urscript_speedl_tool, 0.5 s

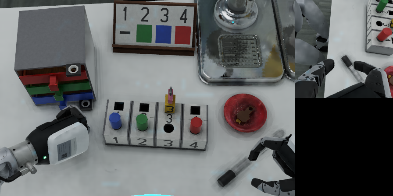R 186 713 234, -69 72 4, -4 -9 99, 34, tips 11 108 170, 8 163 177, -1 112 105, -22 117 102, -41 128 102. L -208 808 383, -22 67 71, 98 13 17, 30, tips 14 110 163, 20 162 176, 17 111 102, 38 117 97, 57 126 94. Camera 843, -2 88 48, 100 3 0

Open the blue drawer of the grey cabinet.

speedl(in_tool([0.000, 0.000, 0.000, 0.00, 0.00, 0.00]), a=5) # right
rq_move(156) # right
set_thumb([0.000, 0.000, 0.000]) # right
set_index([0.000, 0.000, 0.000]) # right
set_middle([0.000, 0.000, 0.000]) # right
set_ring([0.000, 0.000, 0.000]) # right
set_little([0.000, 0.000, 0.000]) # right
speedl(in_tool([0.013, 0.002, 0.023, 0.00, 0.00, 0.03]), a=5) # left
rq_move(155) # left
set_thumb([0.000, 0.000, 0.000]) # left
set_index([0.000, 0.000, 0.000]) # left
set_middle([0.000, 0.000, 0.000]) # left
set_ring([0.000, 0.000, 0.000]) # left
set_little([0.000, 0.000, 0.000]) # left
